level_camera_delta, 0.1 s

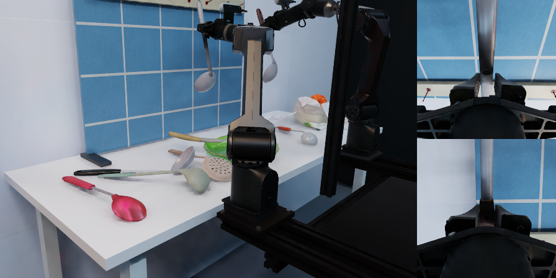R 225 -67 1467, -67 31 67, -71 -1 -70, 18. L -18 -56 1271, -66 -13 74, -74 -3 -67, 24. Camera 358, 0 27 96, 100 -1 0

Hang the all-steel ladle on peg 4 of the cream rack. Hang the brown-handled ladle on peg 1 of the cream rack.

R500500500500500500482 L499477497505502501476
